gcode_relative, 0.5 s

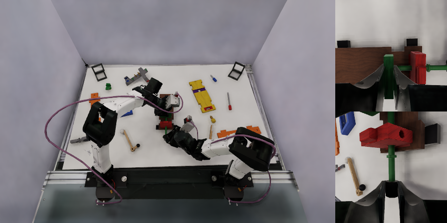R 208 8 42, 70 49 -51, -1 -72 -69, 19. L 328 4 81, 0 -70 -72, -100 2 -2, 14. Camera -184 -1 961, 51 1 -86, 0 -100 -1

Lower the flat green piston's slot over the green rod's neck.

T1 G91 G1 X-0.4 Y-0.4 Z-1.0 A-0.2 B0.1 C0.2 S0.0
T2 G91 G1 X-0.2 Y-1.7 Z-2.2 A-0.4 B-0.1 C-0.2 S0.0
